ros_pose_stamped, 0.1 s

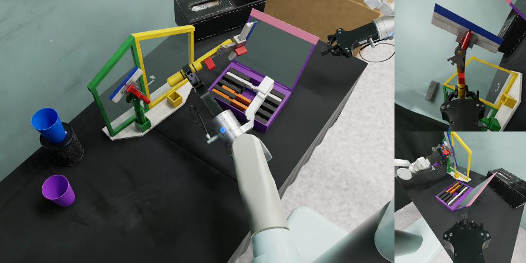R 367 -339 148, 63 59 -50, 68 -73 -1, 0. L 578 2 208, 93 -27 23, 11 -41 -91, 22. Camera 213 419 840, 33 -40 -86, -78 -63 0
right_pose: {position: {x: 0.3668, y: -0.3388, z: 0.1479}, orientation: {x: -0.807, y: -0.316, z: -0.464, w: 0.186}}
right_gripper: {position: 0.0000}
left_pose: {position: {x: 0.5775, y: 0.0020, z: 0.2080}, orientation: {x: -0.457, y: 0.419, z: -0.703, w: 0.348}}
left_gripper: {position: 0.0219}

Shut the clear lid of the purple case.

right_pose: {position: {x: 0.3668, y: -0.3391, z: 0.1477}, orientation: {x: -0.807, y: -0.315, z: -0.464, w: 0.186}}
left_pose: {position: {x: 0.5831, y: 0.0004, z: 0.1945}, orientation: {x: -0.511, y: 0.373, z: -0.717, w: 0.293}}
left_gripper: {position: 0.0000}
